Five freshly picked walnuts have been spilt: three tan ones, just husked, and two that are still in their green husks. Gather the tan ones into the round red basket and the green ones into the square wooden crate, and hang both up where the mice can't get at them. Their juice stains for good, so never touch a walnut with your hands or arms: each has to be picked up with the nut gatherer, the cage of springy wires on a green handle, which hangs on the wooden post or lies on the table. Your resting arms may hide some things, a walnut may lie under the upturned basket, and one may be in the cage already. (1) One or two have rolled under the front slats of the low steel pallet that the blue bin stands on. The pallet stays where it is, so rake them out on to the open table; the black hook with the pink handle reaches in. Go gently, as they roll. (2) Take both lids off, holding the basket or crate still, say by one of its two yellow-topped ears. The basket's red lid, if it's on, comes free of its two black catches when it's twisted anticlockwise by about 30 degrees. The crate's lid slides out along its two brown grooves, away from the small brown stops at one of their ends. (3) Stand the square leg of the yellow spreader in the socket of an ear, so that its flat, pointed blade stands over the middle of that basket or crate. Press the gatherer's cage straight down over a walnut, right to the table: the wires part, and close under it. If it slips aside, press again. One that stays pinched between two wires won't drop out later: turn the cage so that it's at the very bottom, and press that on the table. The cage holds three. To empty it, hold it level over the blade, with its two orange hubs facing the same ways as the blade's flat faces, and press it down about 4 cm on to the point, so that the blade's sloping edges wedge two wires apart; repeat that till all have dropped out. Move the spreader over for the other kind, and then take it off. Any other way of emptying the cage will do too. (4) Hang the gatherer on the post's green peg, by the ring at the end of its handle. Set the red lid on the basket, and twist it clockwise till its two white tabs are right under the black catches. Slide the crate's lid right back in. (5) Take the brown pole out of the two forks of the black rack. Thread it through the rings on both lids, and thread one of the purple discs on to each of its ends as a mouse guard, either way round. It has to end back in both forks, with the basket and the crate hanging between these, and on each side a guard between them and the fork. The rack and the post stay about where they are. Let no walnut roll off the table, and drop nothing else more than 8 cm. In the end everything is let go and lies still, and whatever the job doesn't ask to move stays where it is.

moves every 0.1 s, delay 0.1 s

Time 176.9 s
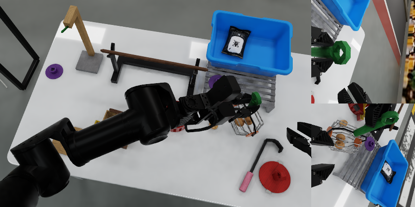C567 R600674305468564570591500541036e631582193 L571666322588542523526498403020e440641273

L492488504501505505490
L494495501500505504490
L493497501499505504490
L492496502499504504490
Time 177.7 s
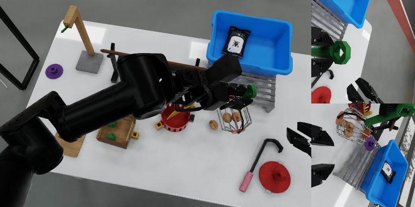C567 R600674305468564570591500541036e631582193 L567661323585551513515499401020e437632281

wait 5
L488505499
L475510498501500501490
L475515497
L482515496
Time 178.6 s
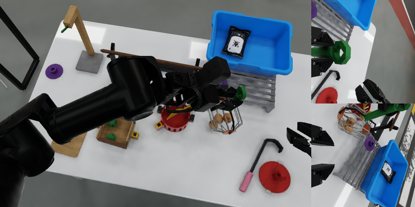C567 R600674305468564570591500541036e631582193 L559666324584552514516500401020e432633280

L491518496
L497521498
L501521498
L500523498
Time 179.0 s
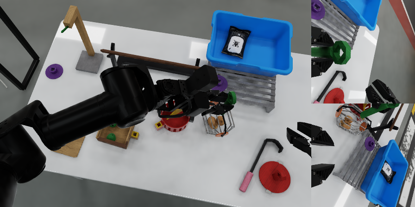C567 R600674305468564570591500541036e631582193 L557673323585552514515501401020e428635277

L501521498
L501518498
L501508499
L500504499
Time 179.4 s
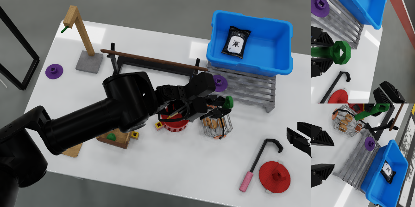C567 R600674305468564570591500541036e631582193 L557679323585551513515500401020e429637276

L499504499
L499504499
L499494499
L499485499
